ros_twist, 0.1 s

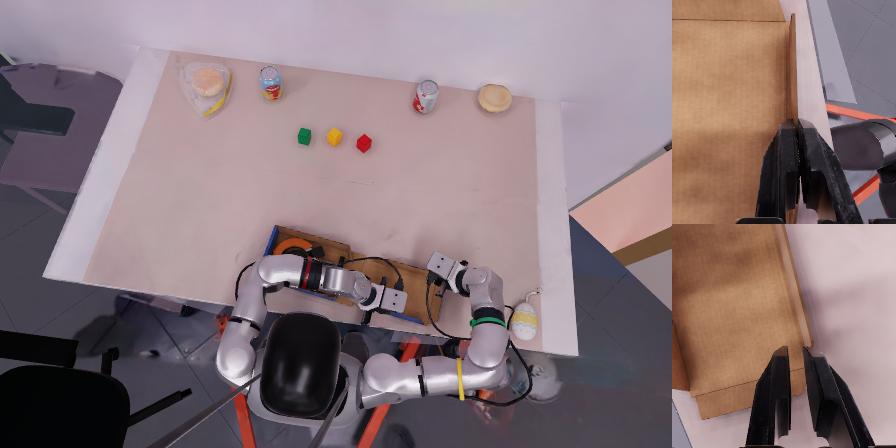R 268 -275 61, 24 45 -86, 91 -40 4, 11. L 174 -172 37, -15 -60 -79, -98 18 6, 2. Camera 2 -39 1057, 36 2 -93, 10 -99 2

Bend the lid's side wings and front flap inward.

right_twist: {linear: {x: -0.027, y: -0.089, z: 0.006}, angular: {x: 0.29, y: -0.09, z: -0.30}}
right_gripper: {position: 0.010}
left_twist: {linear: {x: 0.000, y: 0.000, z: 0.000}, angular: {x: 0.00, y: 0.00, z: 0.00}}
left_gripper: {position: 0.000}
